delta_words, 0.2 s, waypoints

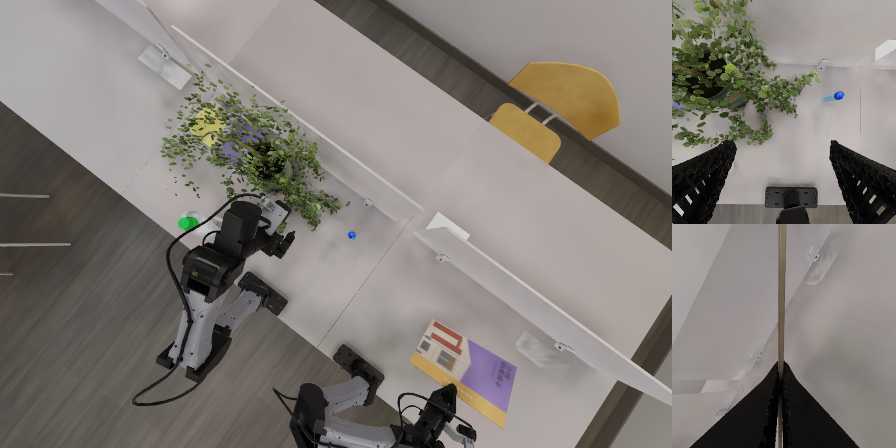R 344 738 -435, 74 48 48, 5 66 -75, 5. L -157 642 46, 28 89 37, 81 -1 -58, 94. Camera 957, 0 100 7, 100 0 0

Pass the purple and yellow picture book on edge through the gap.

R left 7 up 19 away 40 tipnear 2 ccw 4 tipright 11 close 5 L right 0 tipaway 0
